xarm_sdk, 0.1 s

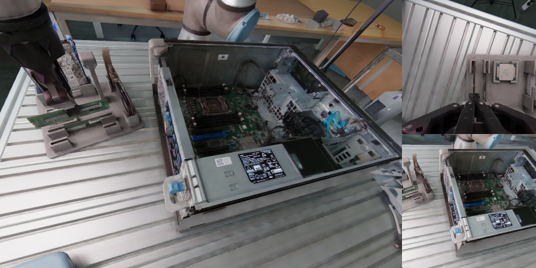R 396 -366 114, 0 0 -100, -95 -30 0, 1. Camera 678 -231 396, -52 30 -80, 26 95 18
arm.set_servo_cartesian([396.3, -366.0, 114.0, 179.8, 0.2, -72.5])
arm.set_gripper_position(14)

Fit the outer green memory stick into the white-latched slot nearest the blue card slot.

arm.set_servo_cartesian([396.4, -362.9, 173.6, 179.8, 0.2, -72.7])
arm.set_gripper_position(2)
